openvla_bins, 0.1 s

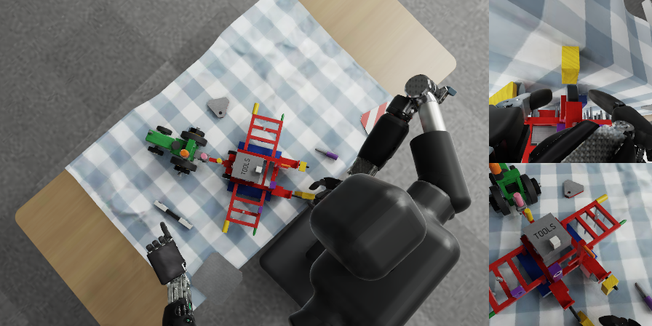R 200 100 1050, -68 -1 73, -14 98 -11, 38, tips 16 20 146, -1 82 140, -2 40 81, -17 39 79, -33 39 78. L -216 183 946, -24 -59 78, -7 -79 -61, 44, tips 7 19 147, 22 86 138, 14 40 79, 28 40 75, 44 41 72. Camera 1104, 0 -10 -99

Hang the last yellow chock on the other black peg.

126 127 129 128 128 131 80 128 128 128 128 128 128 128 128 128 128 128 128 128 128 128 128 128 128 128 128 128 127 128 128 128 128 128 128 128 128 128 128 128 128 128 128 128
